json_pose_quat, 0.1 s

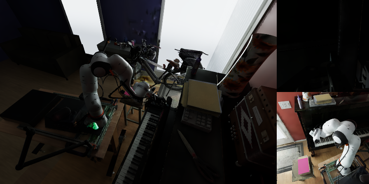R 184 -602 237, -17 -90 -40, 6 39 -92, 24. Camera -556 -518 1102, 69 17 -70, 23 -97 0
{"arm": {"position": [0.184, -0.602, 0.237], "rotation": [0.052, -0.071, -0.833, 0.546], "gripper": 0.024}}

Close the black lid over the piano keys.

{"arm": {"position": [0.192, -0.545, 0.234], "rotation": [0.048, -0.059, -0.785, 0.615], "gripper": 0.013}}
